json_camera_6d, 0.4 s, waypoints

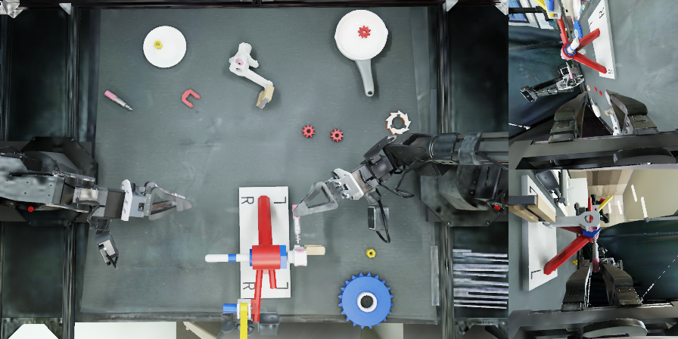R 84 79 674, -83 56 -1, -4 -7 -100, 12. L -135 63 679, 88 18 45, -44 -10 89, 36. Camera 832, -1 -6 -100
{"right": {"position": [0.084, 0.079, 0.674], "rotation": [0.555, 0.827, -0.083, -0.040, -0.073, -0.997], "gripper": 0.012}, "left": {"position": [-0.135, 0.063, 0.679], "rotation": [-0.204, 0.979, 0.013, -0.439, -0.103, 0.893], "gripper": 0.036}}

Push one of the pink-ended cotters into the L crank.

{"right": {"position": [0.084, 0.079, 0.674], "rotation": [0.556, 0.827, -0.084, -0.041, -0.073, -0.996], "gripper": 0.000}, "left": {"position": [-0.137, 0.088, 0.680], "rotation": [-0.022, 0.860, -0.510, -0.381, 0.464, 0.799], "gripper": 0.036}}
